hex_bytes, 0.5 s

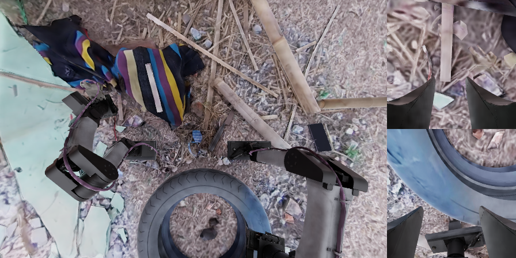R 240 554 -350, -7 94 -33, -97 1 24, 73. L -417 746 157, -9 84 54, 99 0 17, 39. Camera 854, 1 100 7, 100 -1 0

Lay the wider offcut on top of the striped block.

8008008008008008002A475E7C18DD7F984480F8A8
